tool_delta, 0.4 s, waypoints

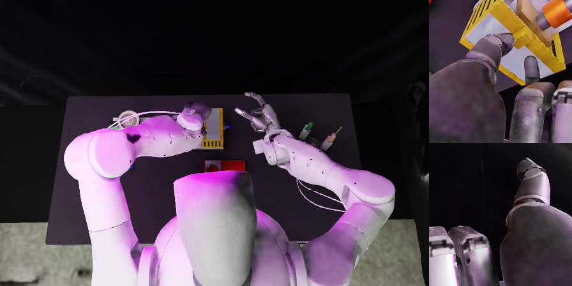R 95 1082 542, -92 3 40, -36 -50 -79, 94, tips -64 -40 200, -64 -153 199, -28 -77 98, -6 -78 91, 12 -85 82. L -39 1125 483, 0 100 0, -1 0 100, 24, tips -46 80 195, -45 112 195, -26 79 99, -6 81 93, 13 87 83. Camera 1262, 0 94 35, 100 0 0

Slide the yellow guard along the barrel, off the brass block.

L499500520500500501503t500500500i500500500
